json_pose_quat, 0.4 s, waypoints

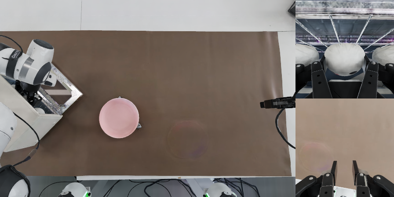R 486 -433 309, -1 15 -99, 7 -99 -15, 29. L 513 592 102, -62 58 -53, -68 -73 0, 60. Camera 448 -7 879, 11 0 -99, 0 -100 0
{"right": {"position": [0.486, -0.433, 0.309], "rotation": [0.076, -0.996, -0.038, 0.003], "gripper": 0.029}, "left": {"position": [0.513, 0.592, 0.102], "rotation": [0.178, -0.815, 0.318, 0.450], "gripper": 0.060}}

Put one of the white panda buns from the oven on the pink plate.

{"left": {"position": [0.517, 0.588, 0.107], "rotation": [0.180, -0.815, 0.319, 0.450], "gripper": 0.020}}
